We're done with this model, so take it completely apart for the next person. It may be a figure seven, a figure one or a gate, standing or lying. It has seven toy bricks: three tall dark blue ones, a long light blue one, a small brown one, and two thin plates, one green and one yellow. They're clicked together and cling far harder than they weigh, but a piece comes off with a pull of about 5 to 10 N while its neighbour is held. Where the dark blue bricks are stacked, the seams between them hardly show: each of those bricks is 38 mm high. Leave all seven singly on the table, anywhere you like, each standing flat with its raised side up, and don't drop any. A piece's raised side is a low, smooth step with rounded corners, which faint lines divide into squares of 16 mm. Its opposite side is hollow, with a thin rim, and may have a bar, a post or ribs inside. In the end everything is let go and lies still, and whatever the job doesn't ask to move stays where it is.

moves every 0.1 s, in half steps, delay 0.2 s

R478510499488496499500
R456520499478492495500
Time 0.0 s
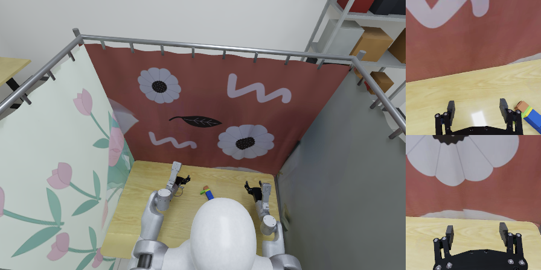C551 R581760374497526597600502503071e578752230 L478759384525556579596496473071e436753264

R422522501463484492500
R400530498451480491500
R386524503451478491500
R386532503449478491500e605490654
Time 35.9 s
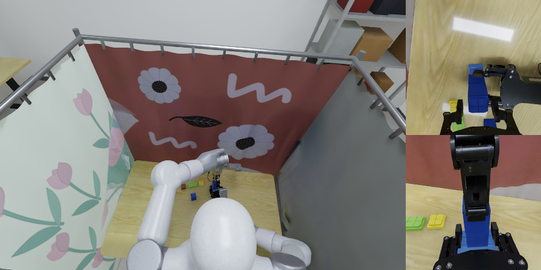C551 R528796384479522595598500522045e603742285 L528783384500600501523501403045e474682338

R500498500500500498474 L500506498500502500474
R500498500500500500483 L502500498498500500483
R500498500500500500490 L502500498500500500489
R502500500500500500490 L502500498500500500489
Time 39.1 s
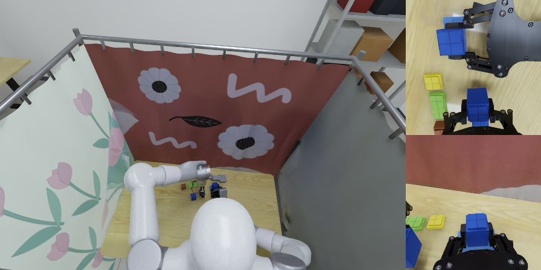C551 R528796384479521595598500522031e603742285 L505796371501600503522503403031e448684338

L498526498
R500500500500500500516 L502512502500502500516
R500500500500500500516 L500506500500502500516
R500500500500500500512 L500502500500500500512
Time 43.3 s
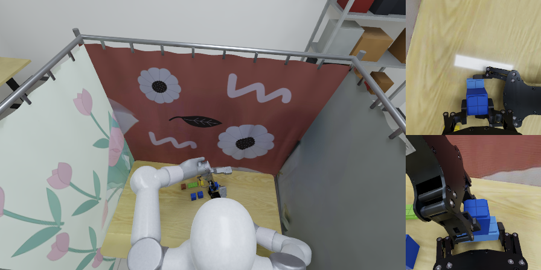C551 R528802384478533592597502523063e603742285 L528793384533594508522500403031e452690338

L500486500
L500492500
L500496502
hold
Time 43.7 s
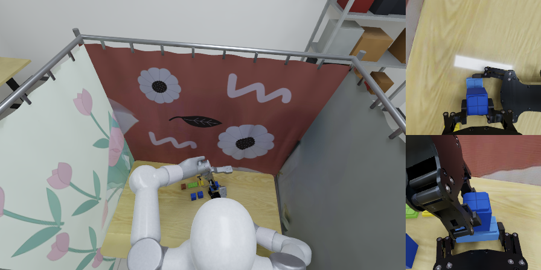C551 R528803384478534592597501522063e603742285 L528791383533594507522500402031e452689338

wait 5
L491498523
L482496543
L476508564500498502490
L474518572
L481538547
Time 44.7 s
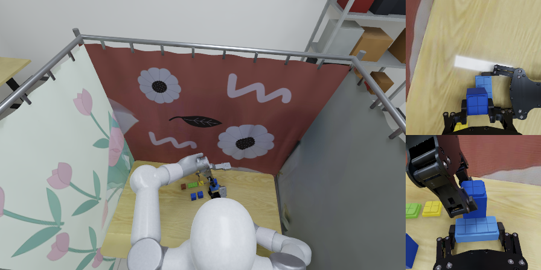C551 R528803384478534592597501523063e603742285 L526790390533594507523499403031e453689338

L489552521
L498546502
L500532498
R500500500500500500514 L502516498498500500516
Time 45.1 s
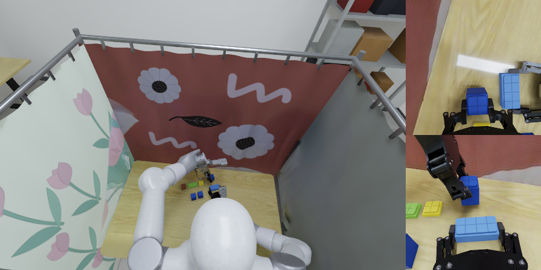C551 R528803384478534592597501523063e603742285 L522797398533594507524499403031e459695338

R500500500500500500509 L502508496498500500516e498514498
R500500500500500500506 L502504498500502500511e494510498
L502502496
hold
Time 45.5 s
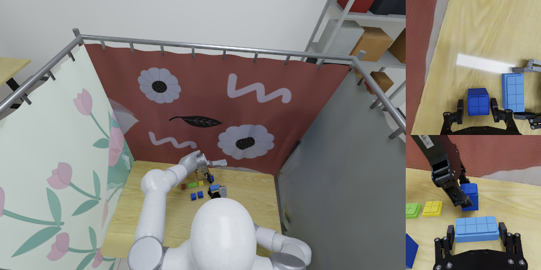C551 R528803384478534592597501523069e603742285 L522800398533594507524499403044e461698338

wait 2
R505490482 L496482496
R508480465 L488462497
R514470457500506500500 L486442501
R516460457498512500500 L486434501
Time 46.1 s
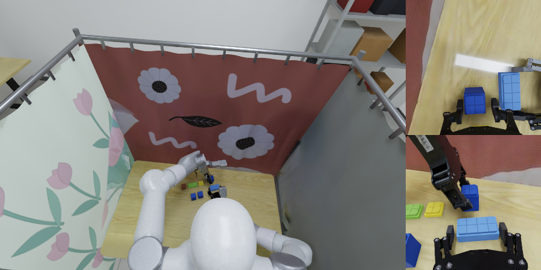C551 R528800381478533592597502522070e605742284 L521797397533594506523498403045e458696338

R506460468498514500500 L492442500500500500525
R505462480500514500500 L494452502500500500525
R501478490500506500500 L500474500500500498516
R496492496 L500490502
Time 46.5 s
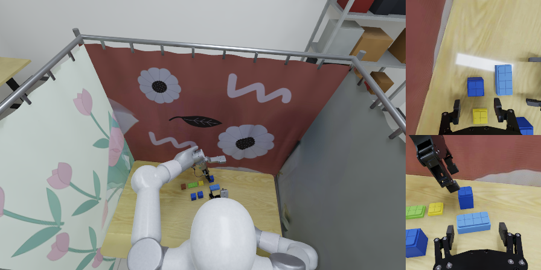C551 R531793375488534593599501512070e608741281 L519786397532594506523498403066e453689338

Re498506492
Re498506492
R500502496
hold
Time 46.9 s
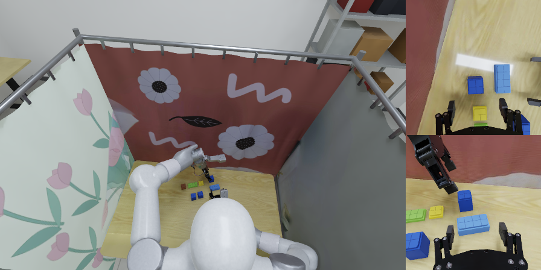C551 R530791375488534593599501512070e608741281 L519785397533594506523498403069e452688338

hold
hold
hold
hold
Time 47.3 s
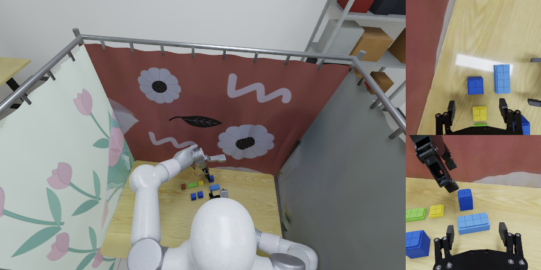C551 R530792374488534593599502512070e608742280 L519784397533594506523498403069e452688338

hold
hold
hold
hold
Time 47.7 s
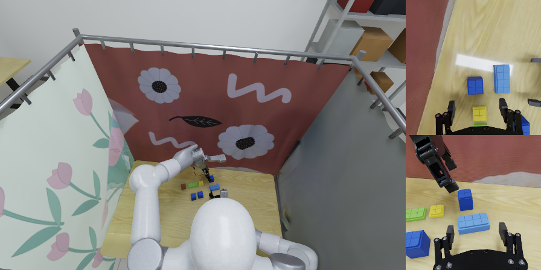C551 R530792374488534593599502512070e608742280 L519784397533594506523498403069e452688338

hold
hold
hold
hold
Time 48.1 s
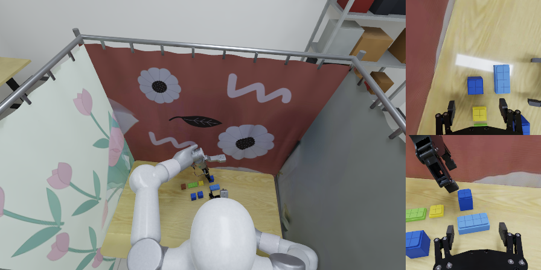C551 R530792374488534593599502512070e608742280 L519784397533594506523498403069e452688338

hold
hold
hold
hold
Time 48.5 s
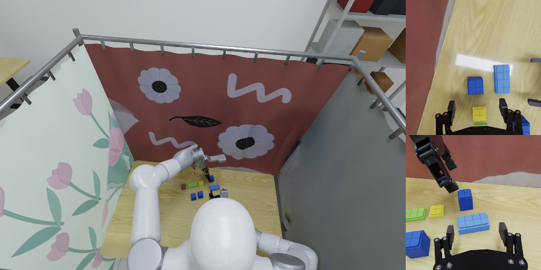C551 R530792374488534593599502512070e608742280 L519784397533594506523498403069e452688338

done
